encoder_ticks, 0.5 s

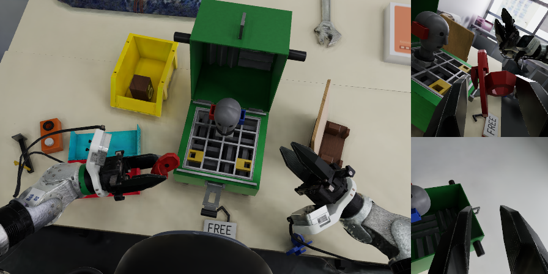R joints -18 -67 19 1 -31 -49 -39, 274 -118 217, 48 79 39, -11 -39 91, 22. L joints -43 80 -70 -4 -99 -20 -59, 243 94 156, 24 -97 10, -87 -17 46, 39. Camera 81 -3 683, 40 4 -92, 11 -99 0
1846,1287,2266,2060,1698,1486,1608,22,1556,2962,1251,2001,916,1815,1374,39

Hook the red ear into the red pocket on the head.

1759,1224,2198,1873,1457,1614,1719,22,1453,2843,1458,1969,770,2246,1450,28
